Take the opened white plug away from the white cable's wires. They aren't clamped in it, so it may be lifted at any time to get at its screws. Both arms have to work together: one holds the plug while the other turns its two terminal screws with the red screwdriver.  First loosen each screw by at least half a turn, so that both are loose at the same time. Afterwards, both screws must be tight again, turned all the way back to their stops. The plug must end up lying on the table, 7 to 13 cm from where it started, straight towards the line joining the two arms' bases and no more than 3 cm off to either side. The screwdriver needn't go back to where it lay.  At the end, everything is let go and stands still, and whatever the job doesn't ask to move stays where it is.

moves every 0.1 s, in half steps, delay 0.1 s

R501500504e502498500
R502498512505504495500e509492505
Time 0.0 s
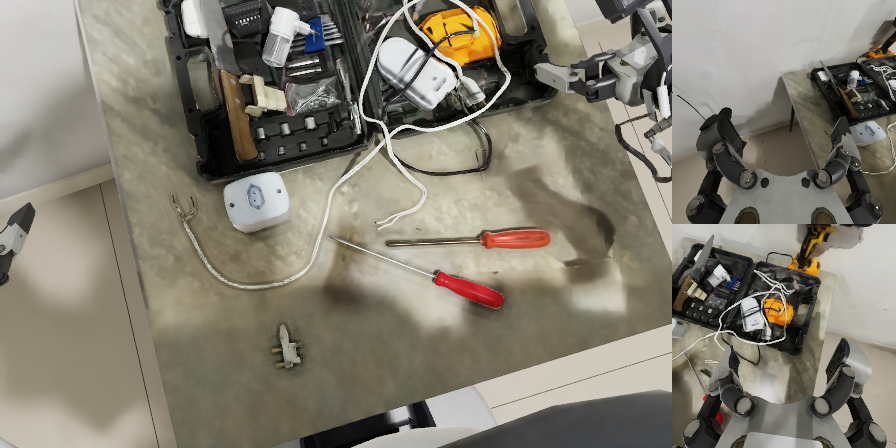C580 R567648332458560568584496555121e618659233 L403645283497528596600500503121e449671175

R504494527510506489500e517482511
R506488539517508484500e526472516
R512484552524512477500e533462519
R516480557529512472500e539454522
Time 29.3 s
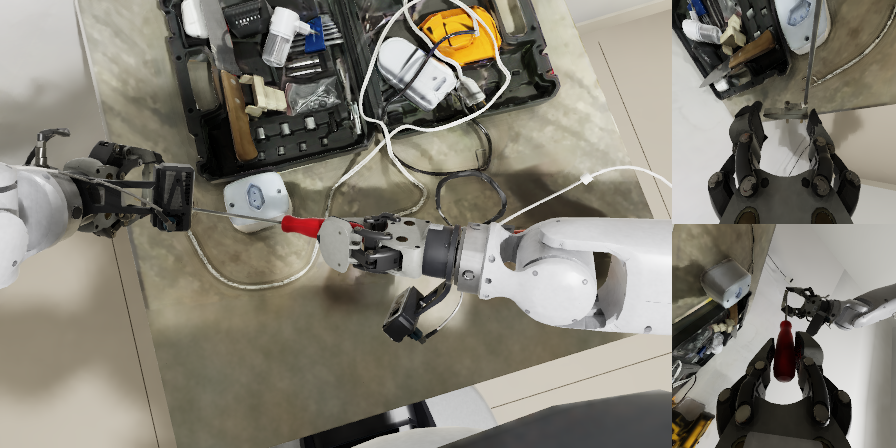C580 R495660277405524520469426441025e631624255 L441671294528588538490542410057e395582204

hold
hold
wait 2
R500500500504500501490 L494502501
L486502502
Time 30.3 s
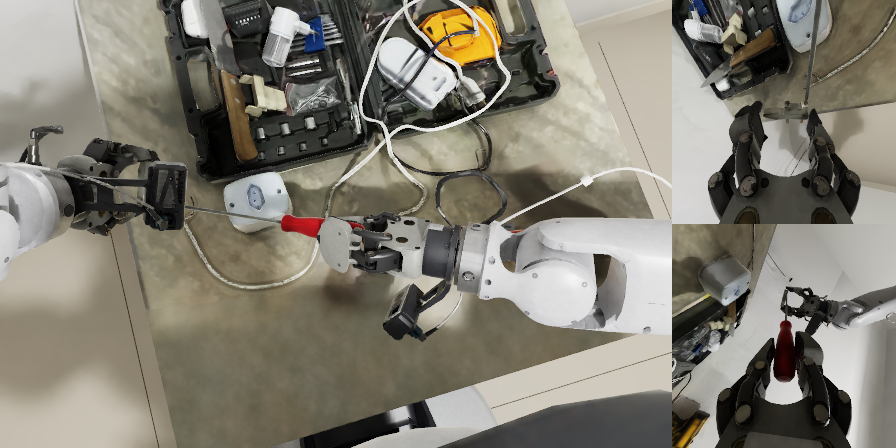C580 R495660277405523520469428437025e631624255 L439671294529588538489542410057e395582204

R502500500490502502490 L486504502
R500500500473508506490 L488504500
R501500504448512510490e500496502 L488504500
R502498502431514516490e500498500 L488504500e504490503
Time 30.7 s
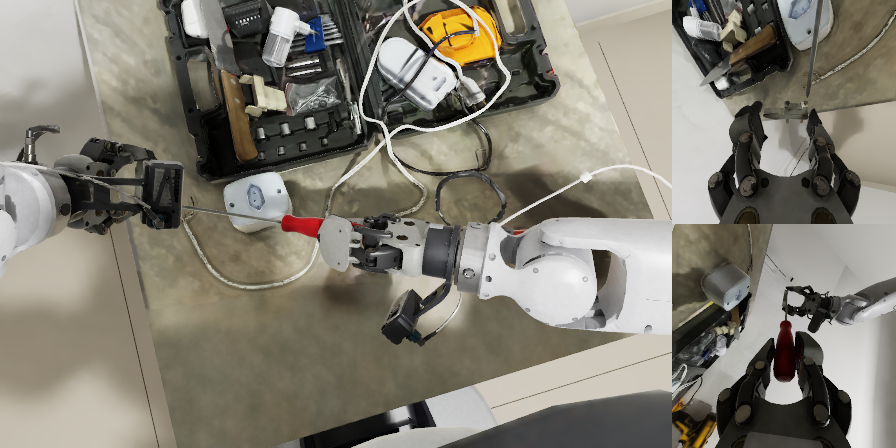C580 R495660277405524519470419450025e631624255 L438672295529588538489542410057e395582204

R501498506416518517490 L488504500e505488505
R503500507406522520490 L492500501
R503498507402522521490 L496500501
R503500505402522521490
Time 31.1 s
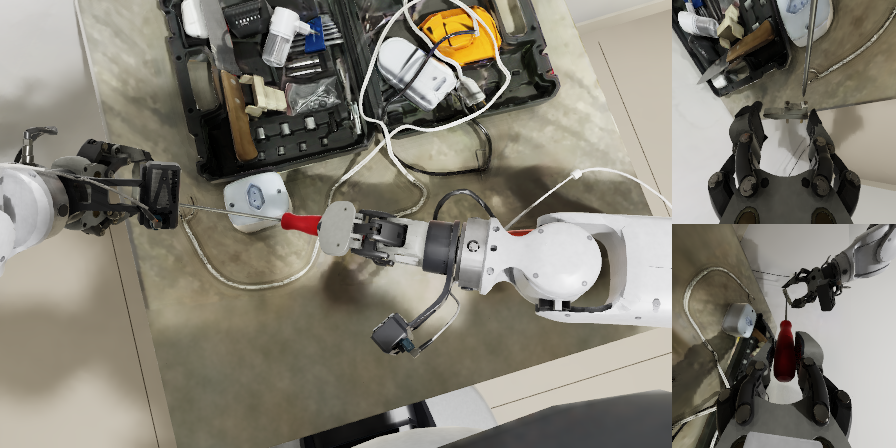C580 R495659277404522517481403515025e631625255 L437672294528588538489542410057e395581204

R503500509402522519490
R503502507400522519490
R503500507402522521490
R503498505402522521490
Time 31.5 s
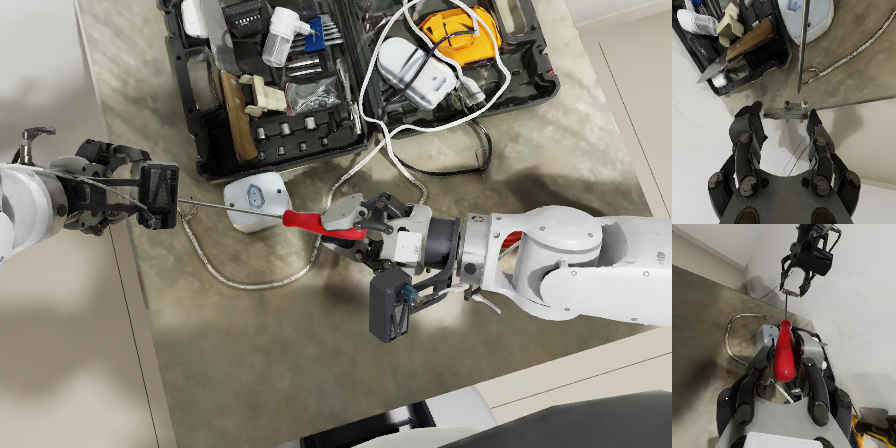C580 R495658278404520517502440580025e631626254 L437672295528588538490542410057e395581204

R503500507402522521490
R501498506404520522490
R501500506402520521490
R501498504402520521490 Le505490505
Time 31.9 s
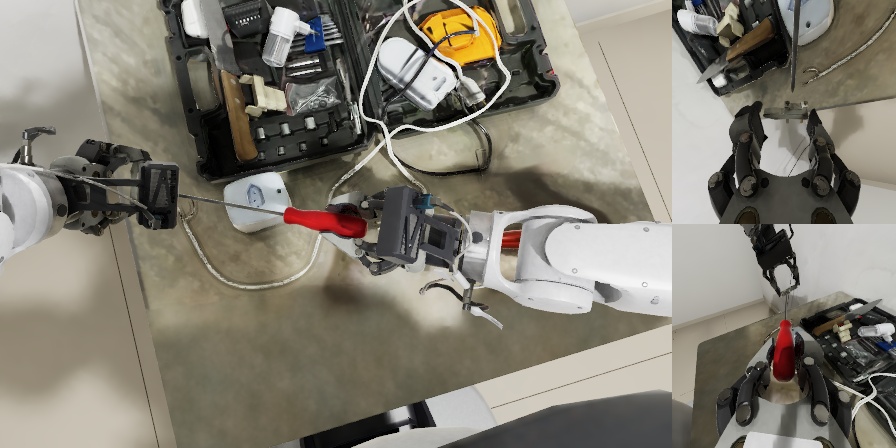C580 R495658280403518519521512597025e632627253 L437672295528588538490542410057e396581204

R502500502400520521490 Le505490505
R499500504399522523490
R499498504414518519490
R500498502425516517490
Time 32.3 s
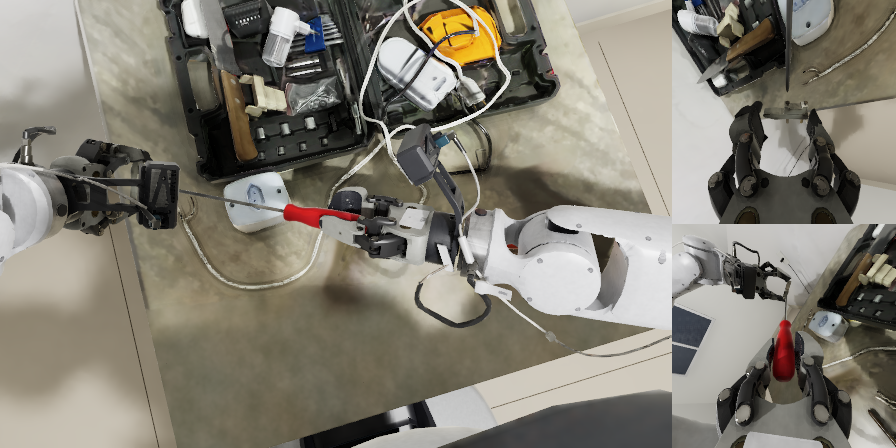C580 R495658281404517522527577558025e632629251 L437672295528588538490542410057e396580204

R500498500443512514490
R500498498460508510490
R500498498481504505490
hold
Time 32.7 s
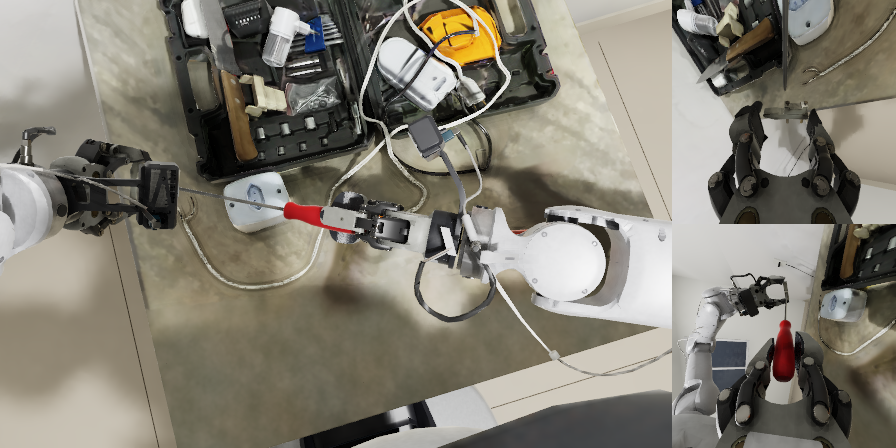C580 R496658282404518523523595522025e632630251 L437672294528588538490542410057e396580204

hold
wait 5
L508496501
L516492502
L514494500
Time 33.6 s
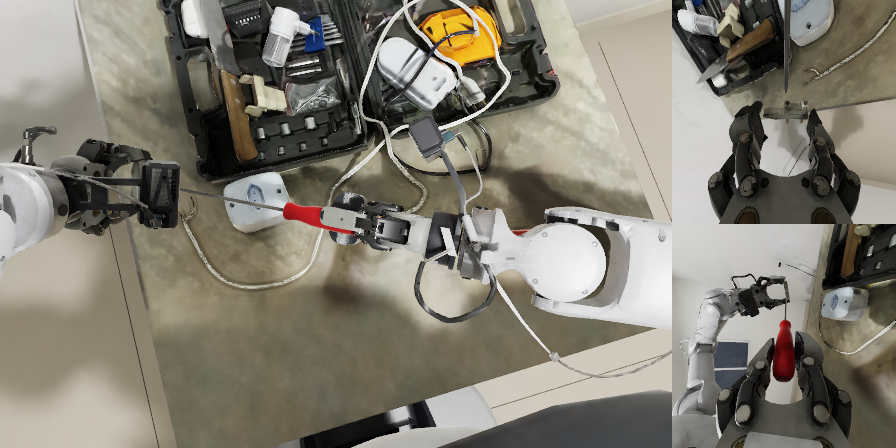C580 R496658282404517523523595522025e632630251 L437672295528588538490542410057e396579205

L510496500
L504498501
L504498501
hold
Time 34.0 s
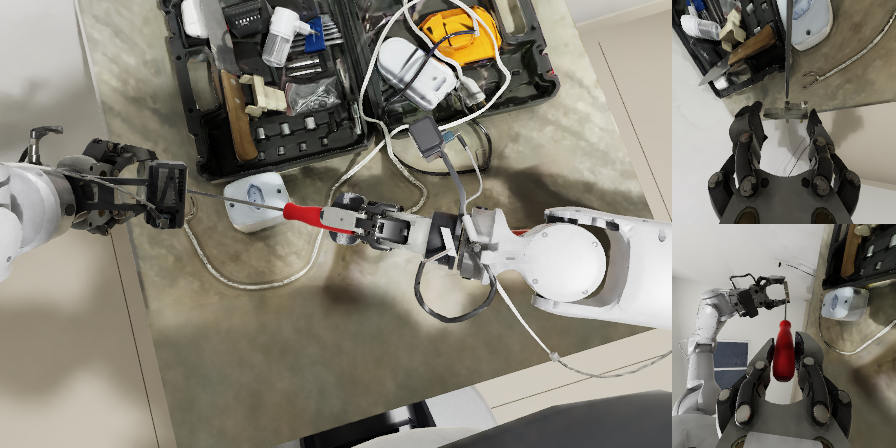C580 R496658282404517523522595522025e632630251 L439672295528588538490542410057e397579205

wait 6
L502500500
L504500499
L506500499
L506498499
L506498499
L508498499
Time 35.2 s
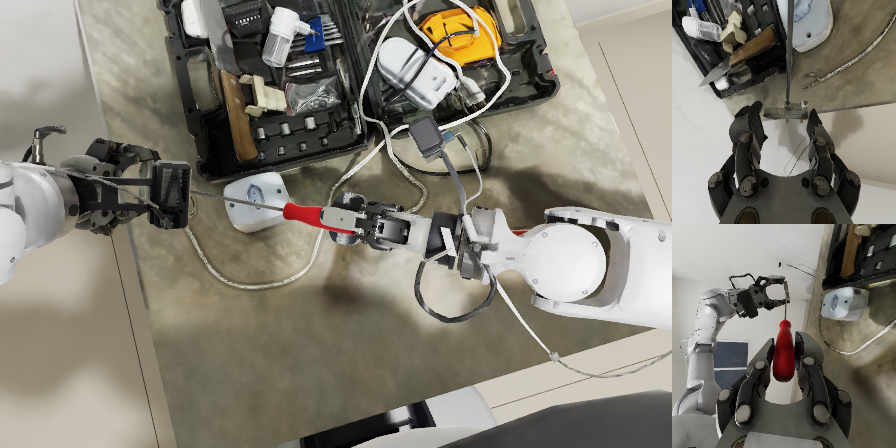C580 R496658282404517523522595522025e632630251 L440671294527588538490542410057e397579205

L508498499
L506498499
hold
hold
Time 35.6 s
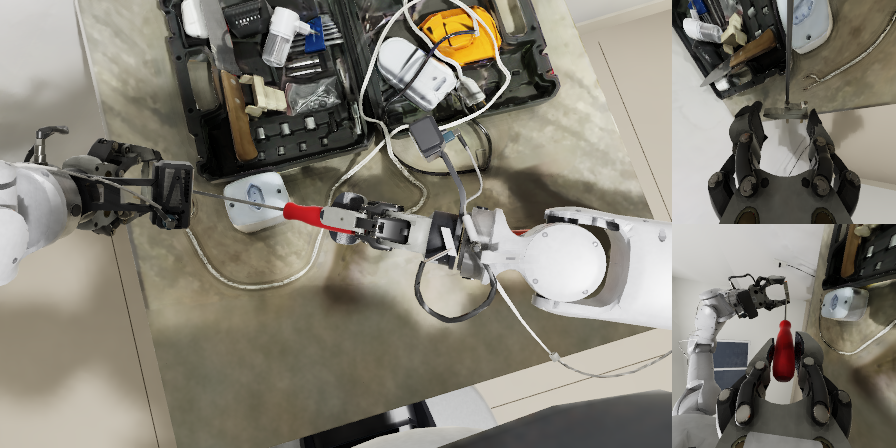C580 R496658282404517523522595522025e632630251 L440671294527588538490542410057e397579205

hold
L504500499
R498500500510496498490
R498500500523494495490 L504500499
R500500500540492492490
R500500500550490490490
R500498500563486485490
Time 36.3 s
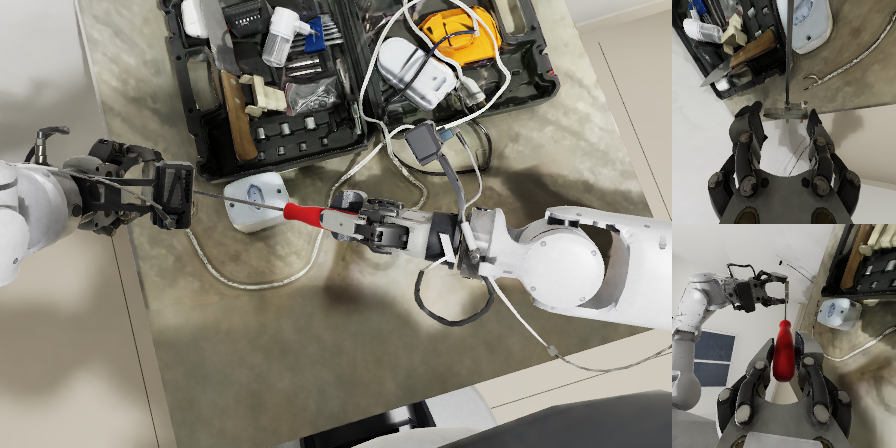C580 R496658282404517522525587543025e632630251 L441671294527588538490542410057e397579205

R500498500571486485490
R498500500575484483490
R498500500575484483490
R500498502573484485490
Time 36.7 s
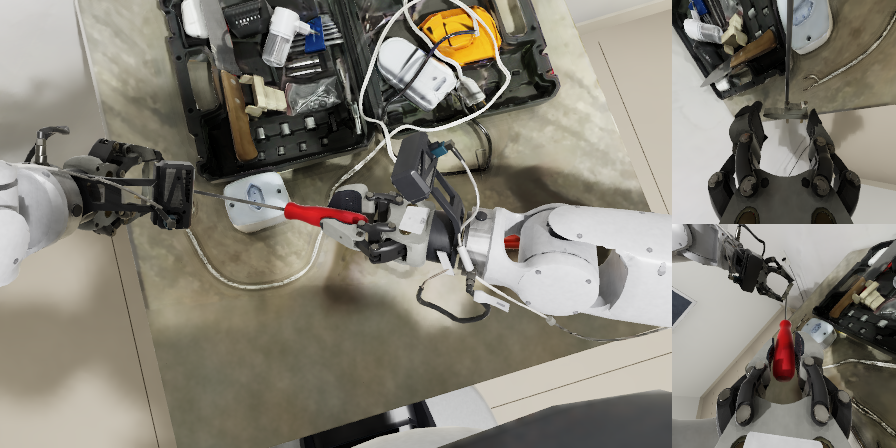C580 R496658282404517521526548583025e632628252 L441671294527588538490542410057e397579205

R500498500573484485490
R498498500573486485490
R498498500573486485490
R498498500575484483490
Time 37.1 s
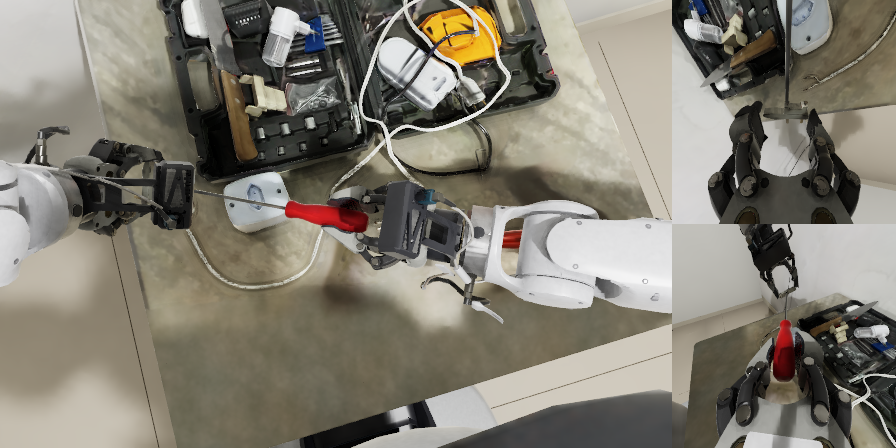C580 R496658281403518519518494598025e632627253 L441671294527588538490542410057e397579205

R498496500575484483490
R498498500573484485490
R498498500573484485490
R498498500573484485490
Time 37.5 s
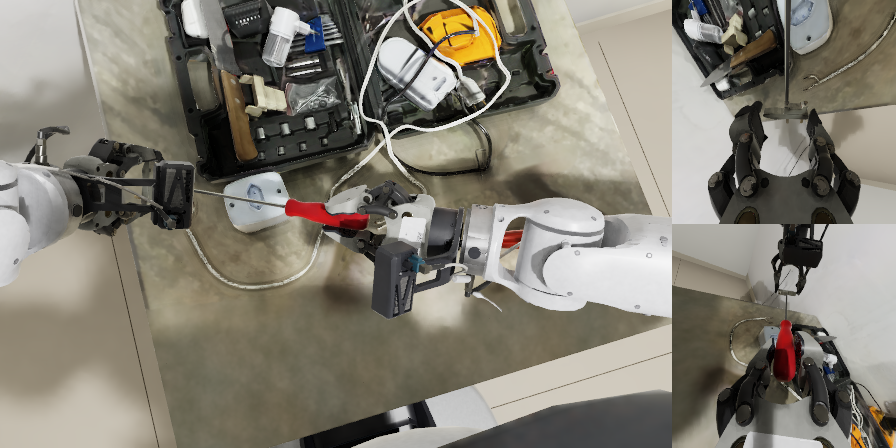C580 R496658281404519518503440580025e632626254 L441671294527588538490542410057e397579205

R500498500573486485490
R500498500573486485490
R498498500573484485490
R498496502575484483490
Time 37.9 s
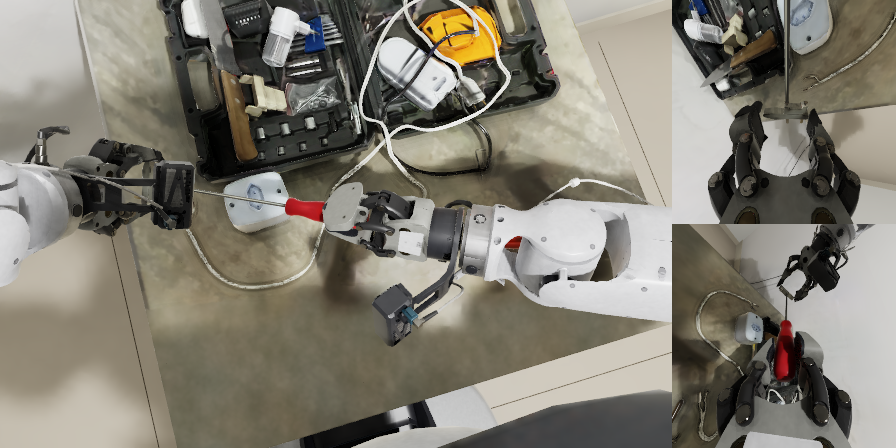C580 R496658281404520518487408536025e632625254 L441671294527588538490542410057e397579205

R498496502575484483490
R498498500573484485490
R500498500573484485490
R498496500567486486490
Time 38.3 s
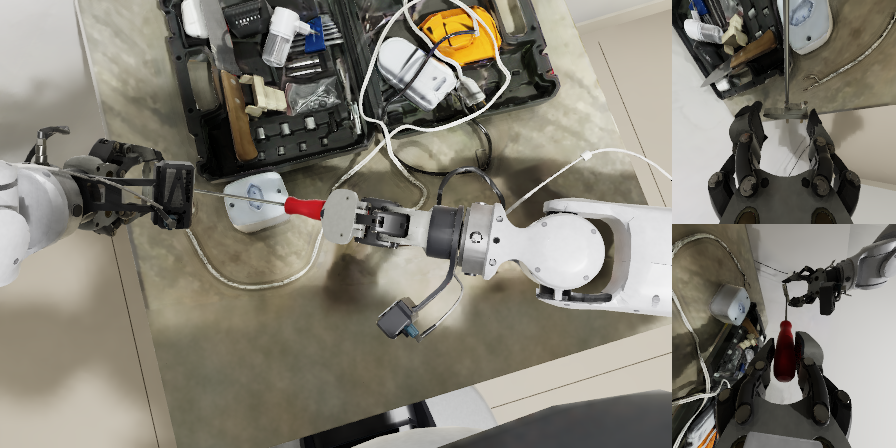C580 R496658281404522519474406479025e631624255 L441671294527588538490542410057e397579205

R498496500558488489490
R498496498542492492490
R498496498529494494490
R498496500514496498490
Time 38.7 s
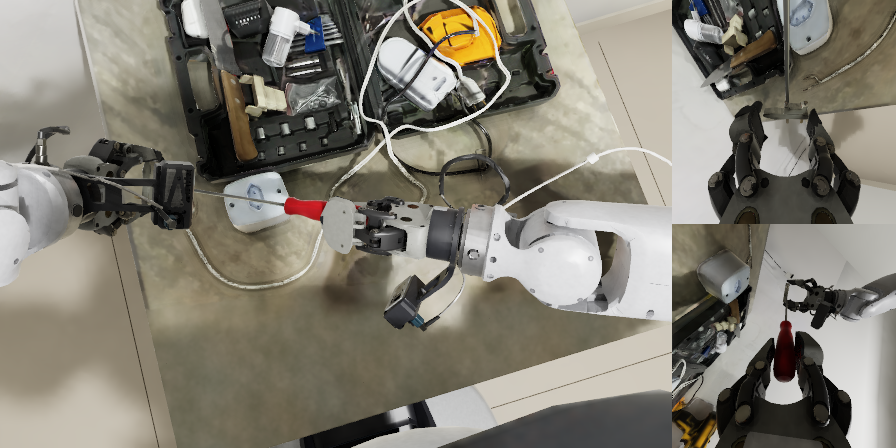C580 R496658281405523520470423444025e631623256 L441671294527588538490542410057e397579205

hold
R498496500
R498496500
R498496498
R498496498
R498496500
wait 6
R498498498489502504490
R498498498477504507490
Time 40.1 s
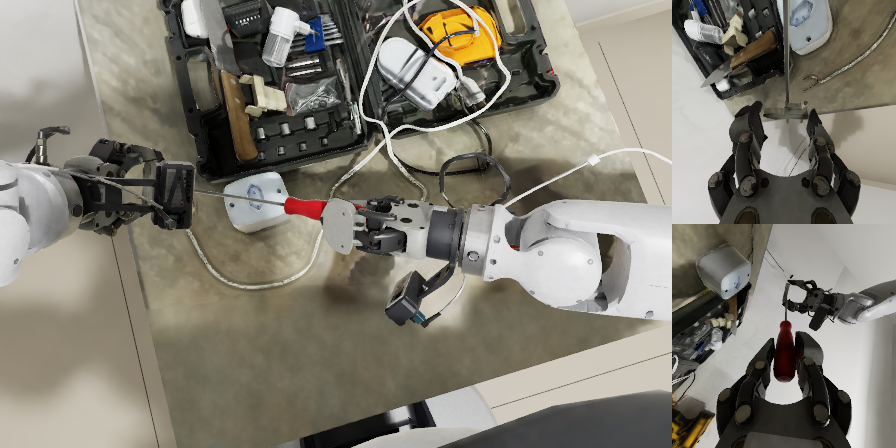C580 R496658281405523520470424442025e631623256 L441671294528588538490542410057e397579205

R498498498458508510490
R498496500446510512490
R498498500435512516490
R498498498427514517490
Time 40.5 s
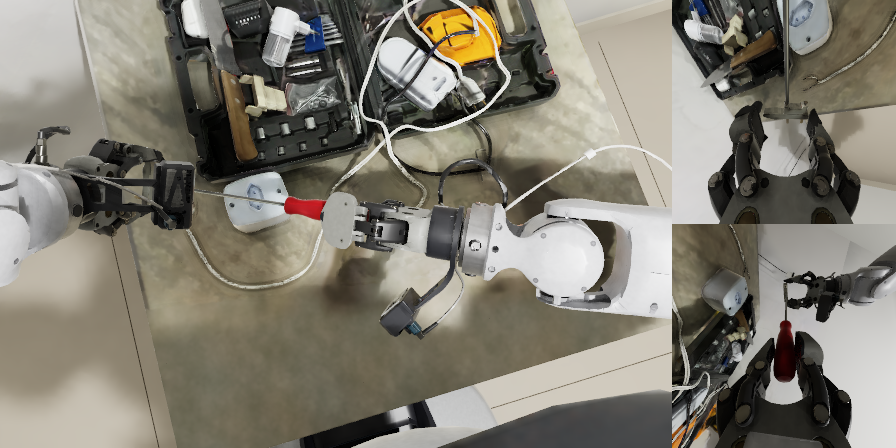C580 R496658281404522519473407473025e631623255 L441671294528588538490542410057e397579205

R498498498422516518490
R498496498422516518490
R498498500422516518490
R498498500422516518490
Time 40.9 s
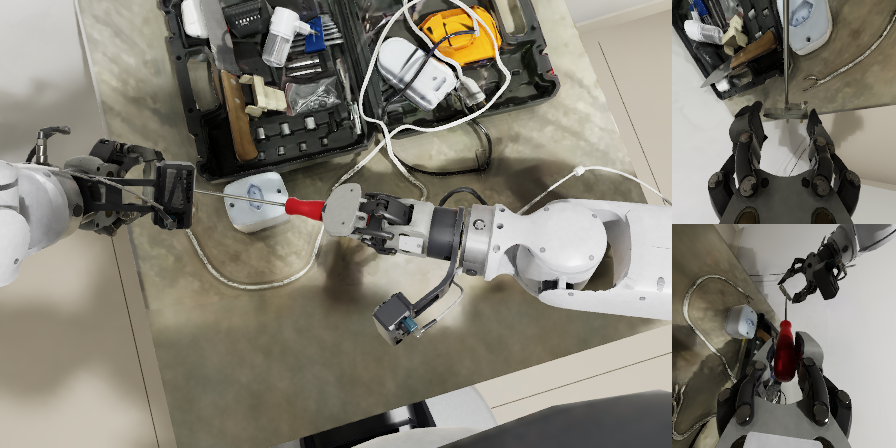C580 R496658281404520518486406531025e632624255 L441671294528588538490542410057e397579205

R498498500424514519490
R498498500424514519490
R498498500422516518490
R496496499422516518490
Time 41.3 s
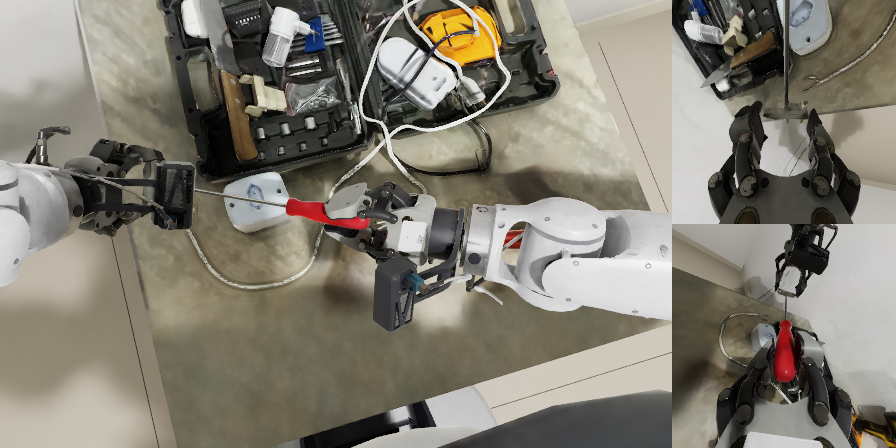C580 R496658281403518519503438579025e632626254 L441671294528588538490542410057e397579205

R496496499422516518490
R498496500424514519490
R498496500424514519490
R498498500422516518490
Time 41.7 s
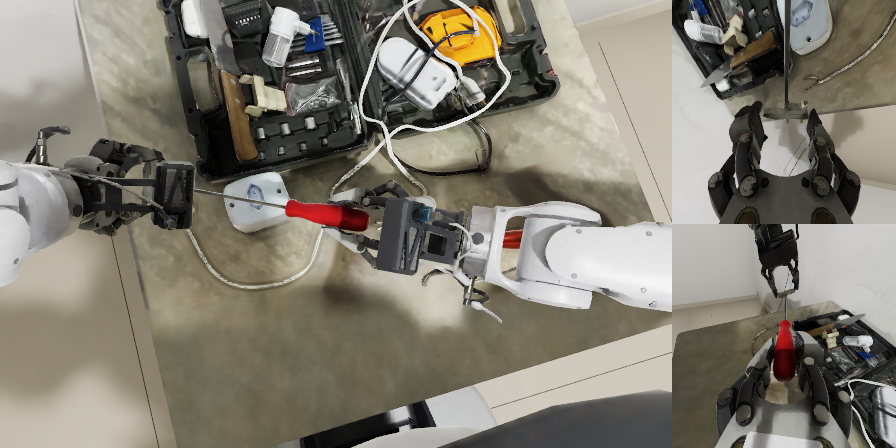C580 R496657282403517520519493598025e632627253 L441671294527588538490542410057e397579205

R496498497422516518490
R496498499422516518490
R498498500422516518490
R498498500422516518490
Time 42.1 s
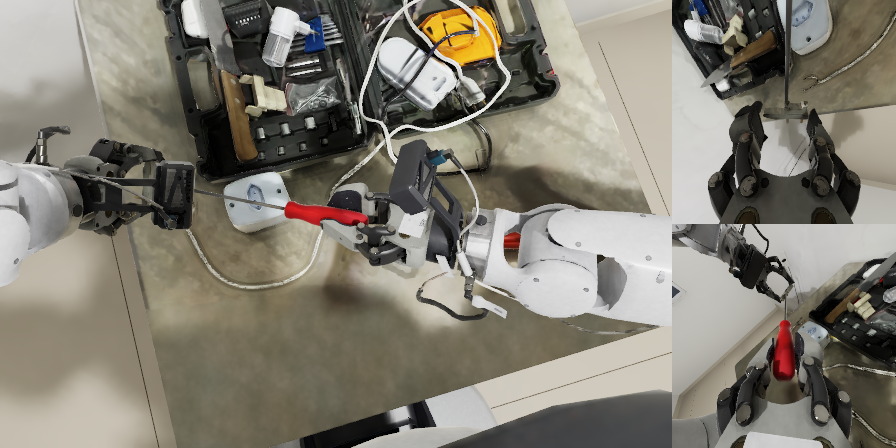C580 R496657282404517522528551582025e632628252 L441671294527588538490542410057e397579205

R498498500422516518490
R498498500422516518490
R498498498432514518490
R498498498441512515490e500516488
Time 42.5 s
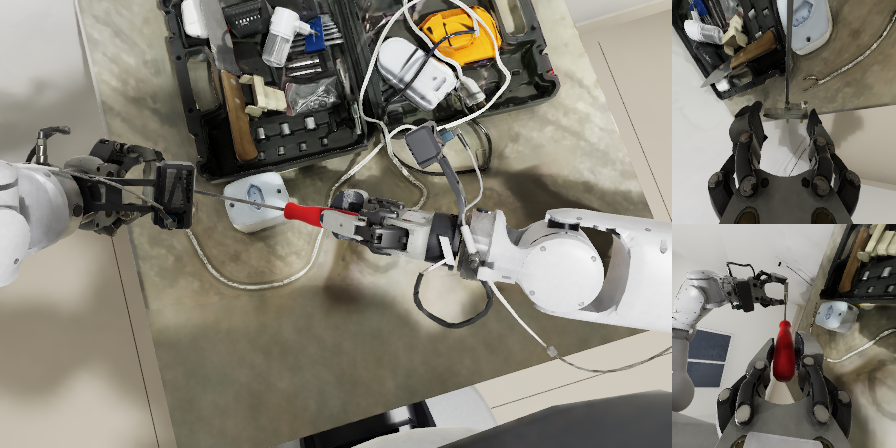C580 R496658282404518524526589537025e632630251 L441671294528588538490542410057e397579205

R498498500456508511490e500514490
R498498500466506509490
R496498499483504505490
R496496497
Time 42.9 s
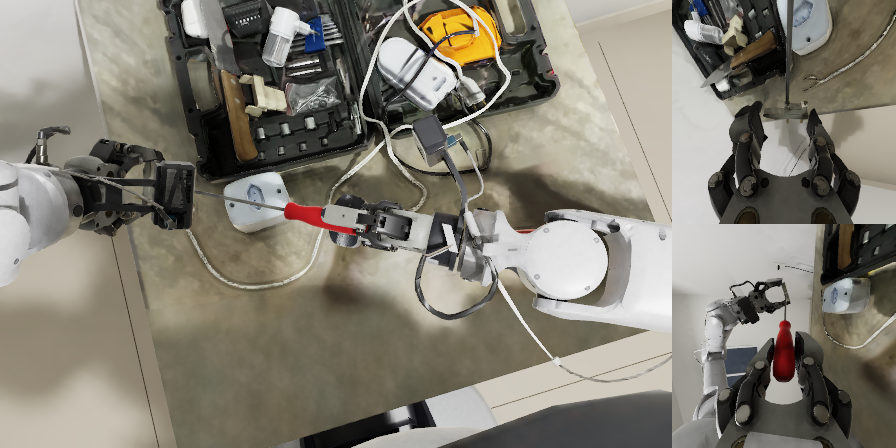C580 R496658282405518524521598508025e632631249 L441671294528588538490542410057e397579205

R498496498
R498496500
R498496500
R498496500
R498496500
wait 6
R498498500481504505490 L498500502
R498498500462506510490 L496500501
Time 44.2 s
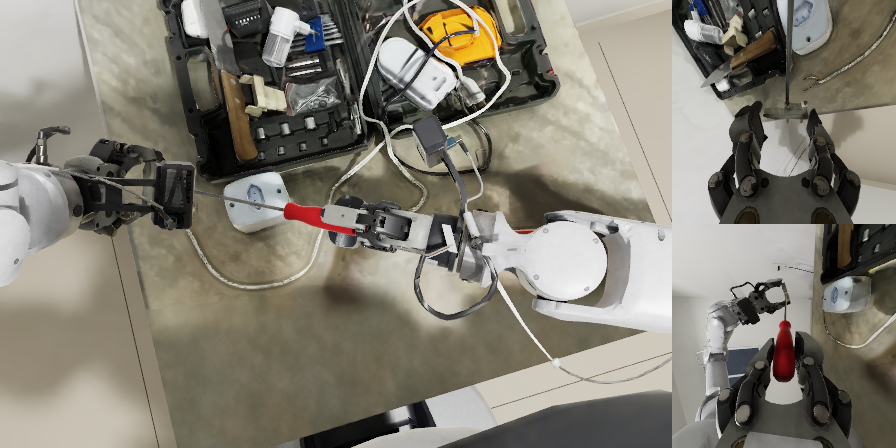C580 R496658282405518525520598504025e632632249 L441671294528588538490542410057e397579205

R498498498462506510490 L486502502
R498498500469506507490 L479504505
R498498500481504505490 L475506504
R500498498491502503490 L473508504
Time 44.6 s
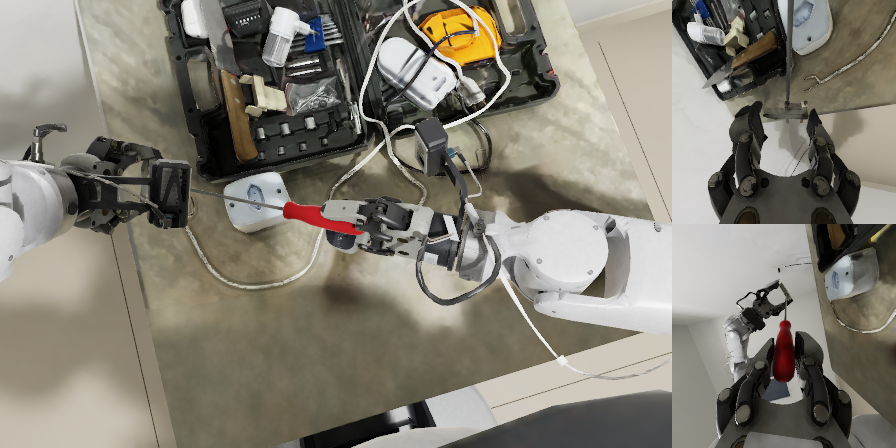C580 R496658282405519525514597479025e632632249 L440671295529588538489542410057e397579205

R500500498512498498490 L475508502
R500500500529494492490 L480508501
R500504498555488486490 L482506501
R500504498573484483490 L484504502
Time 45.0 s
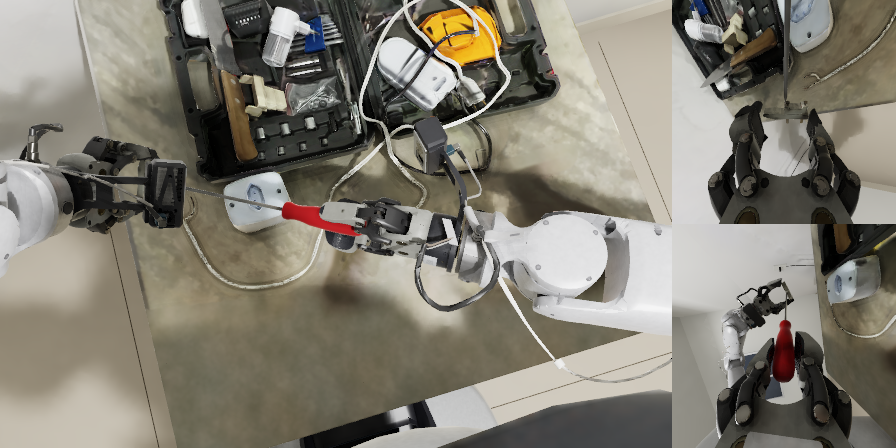C580 R495657282405517524516599495025e632632249 L439671295529588537489542410057e397579205

R502506498590482479490 L483504503
R504508499603482475490 L483504503
R505510497605482474490 L488504502
R502510498605480474490 L494502501
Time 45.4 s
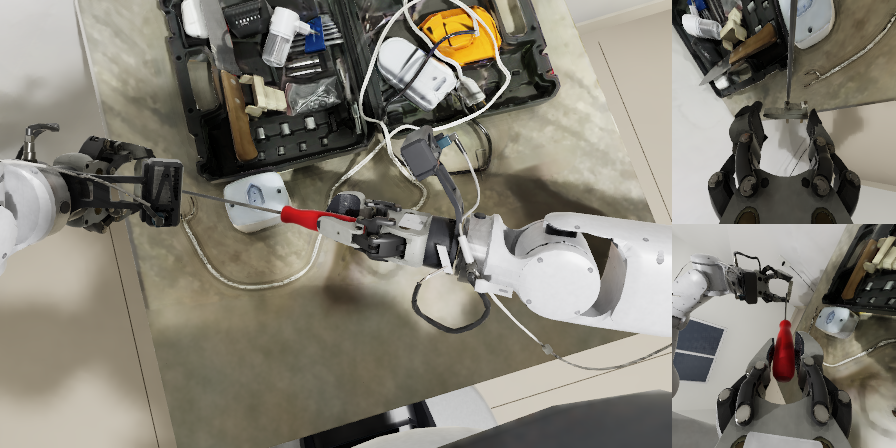C580 R495657280404515522526574562025e632631250 L438672295528588538489542410057e396579205

R502508498605480476490 L496500499
R504508499605480476490
R504508499605480476490
R504508501605482476490
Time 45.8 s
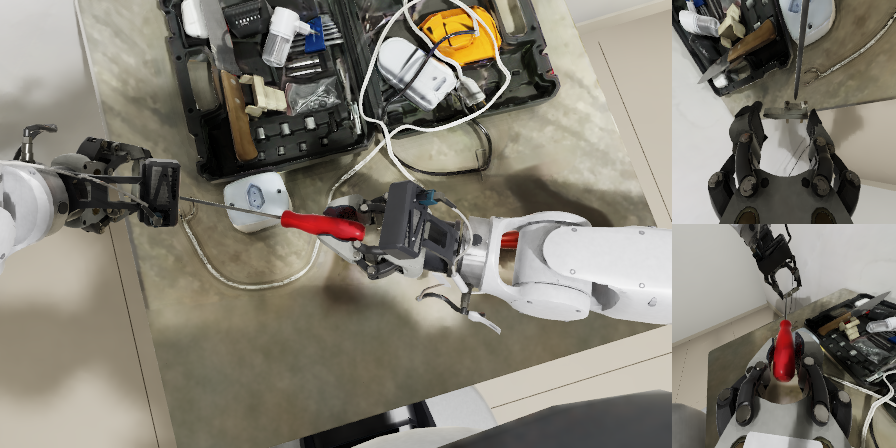C580 R495658278403515519519502598025e632629252 L437672295528588538490542410057e396579205

R504508501607482474490
R504508499605480476490 Le505490505
R503504496607480476490 Le505490505
R502508498607480476490
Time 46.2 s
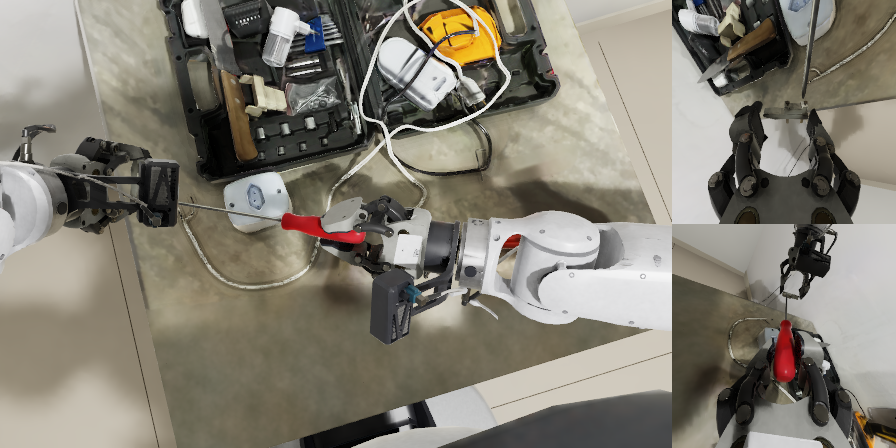C580 R495659277403518517499428570025e631628253 L437672295528588538490542410057e397579205

R503504496594482480490
R502504498582486482490
R502504498561490485490
R502502500542492490490
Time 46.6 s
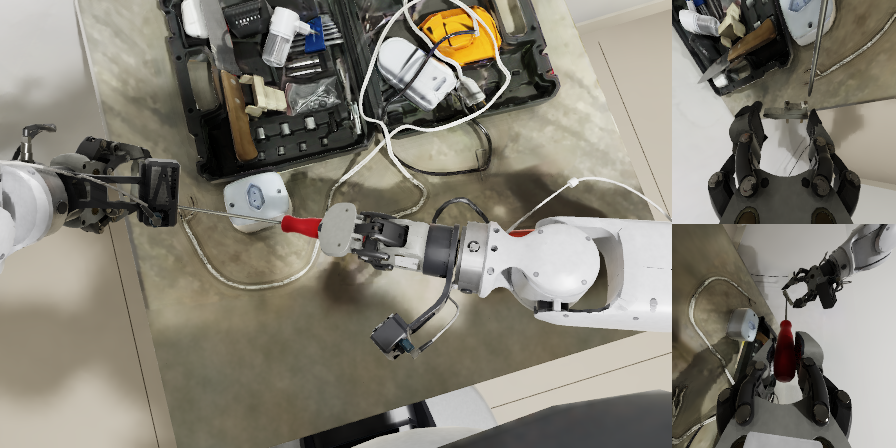C580 R495660276404520518481402510025e631626254 L437672295528588538490542410057e397578205

R502500500521496495490
R504502503
R504502503
R504502503
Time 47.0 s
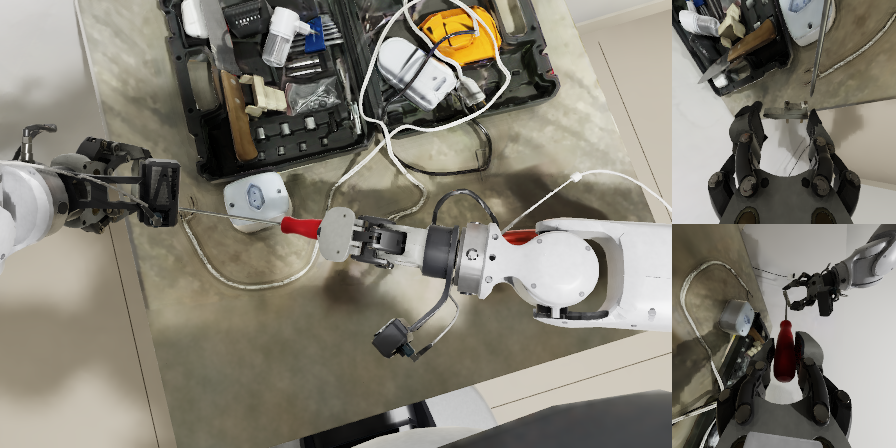C580 R495660276404521518478403496025e631626254 L437672295528588538490542410057e397578205

R504502503
R504502503
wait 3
L505498497
L509496491
L507496493
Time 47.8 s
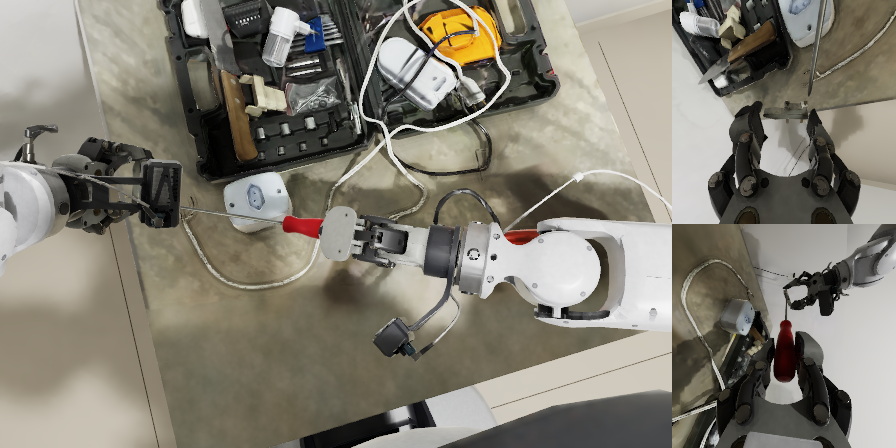C580 R495660276404521518478403496025e631626254 L438672295528588538489542410057e397578205

L505498497
hold
hold
hold
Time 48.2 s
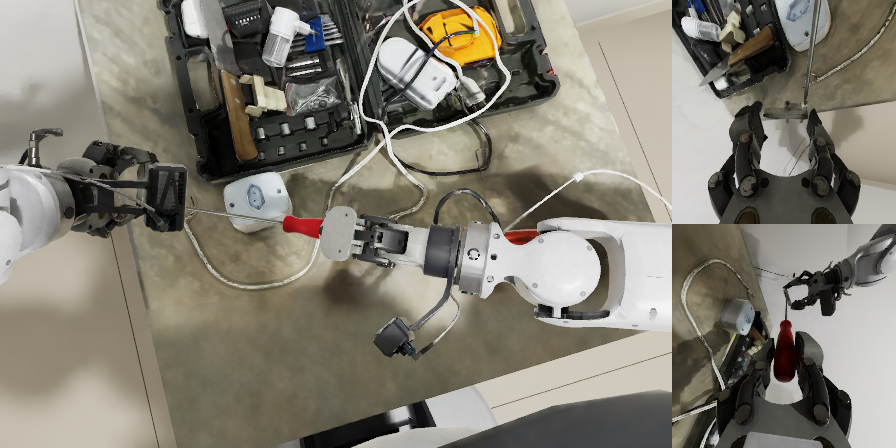C580 R495660276404521518478403496025e631626254 L439671294528588538489542410057e397578205

hold
L500498500
L504496501
L506496501
L506498501
L508498499
L508498499
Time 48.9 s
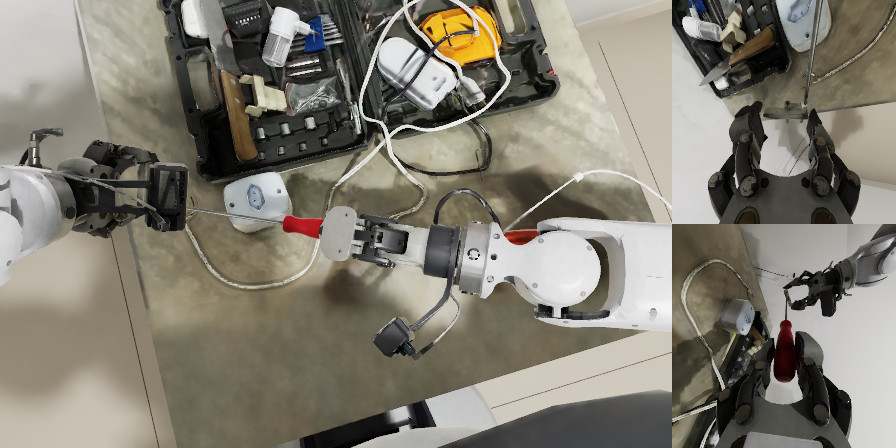C580 R495660276404521518478403496025e631626254 L439671294528588538490542410057e397577205

L506498501
L506498501
L506498501
L504498501
L504498501
L504498501
L504498501
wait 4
R498500500488502502490 L504500499
R498500500475504504490 L504500499
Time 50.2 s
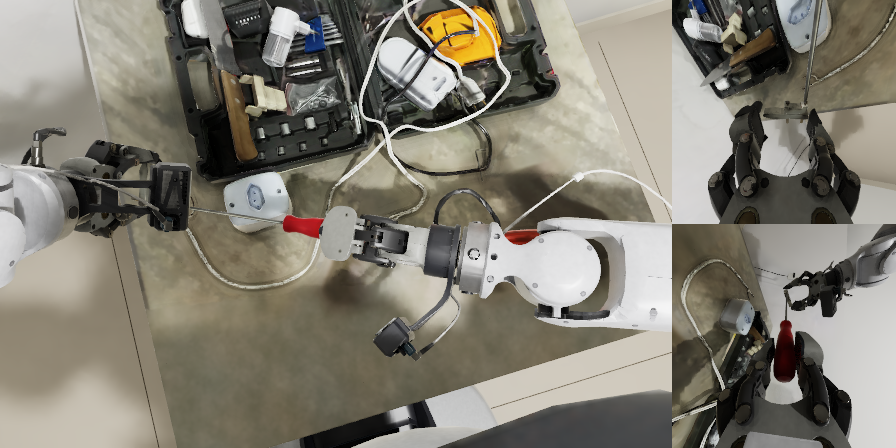C580 R495660277404521518478402497025e632626254 L440671294527588538490542410057e397577205

R500500500458508510490
R500500498443510514490
R498500498431514516490
R498498500425514517490
